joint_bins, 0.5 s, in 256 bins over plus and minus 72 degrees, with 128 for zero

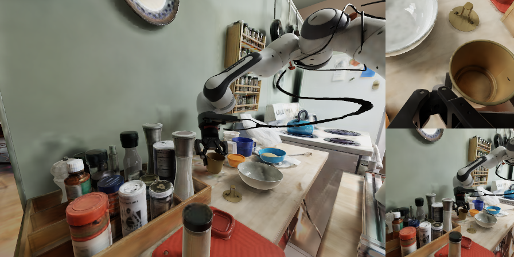R joints -23 49 46 -103 0 115 41, 472 277 45, -55 38 -75, 43 89 13, 65. Camera 132 689 293, 73 -65 -20, -66 -75 1

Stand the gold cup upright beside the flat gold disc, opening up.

132 133 124 133 129 125 129 75
